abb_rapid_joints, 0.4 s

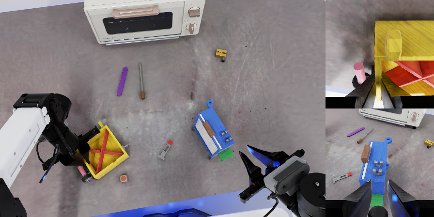R joints 26 29 31 -29 0 0, 226 -197 191, 79 38 -48, 43 -90 0, 21. L joints -6 119 85 -80 17 -32, 281 221 40, -42 -24 -87, 50 -87 0, 6. Camera 153 10 764, 34 -4 -94, -14 -99 0
T_ROB_R: MoveAbsJ [26.0,28.7,30.8,-28.7,0.3,-0.4], vmax, fine, tool0;
T_ROB_R: g_MoveTo 20.7;
T_ROB_L: MoveAbsJ [-6.3,119.5,84.7,-79.7,17.1,-32.4], vmax, fine, tool0;
T_ROB_L: g_MoveTo 5.9;

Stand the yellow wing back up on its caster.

T_ROB_R: g_MoveTo 20.1;
T_ROB_L: MoveAbsJ [-6.2,119.5,84.2,-78.9,17.3,-32.3], vmax, fine, tool0;
T_ROB_L: g_MoveTo 21.9;
